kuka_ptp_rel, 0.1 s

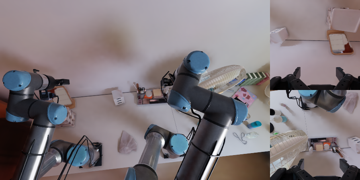R joints 59 -132 100 -73 -83 -25, 268 -275 475, 29 -4 -96, 9 100 -1, 88. L joints 72 -126 112 -104 -81 -16, 377 366 437, 49 0 -87, -2 100 -1, 88. Camera -83 -45 1099, 49 -3 -87, -10 -99 -2

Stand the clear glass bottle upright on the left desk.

R: PTP_REL {A1 -6.12, A2 0.73, A3 -0.40, A4 2.66, A5 -2.57, A6 -4.92}
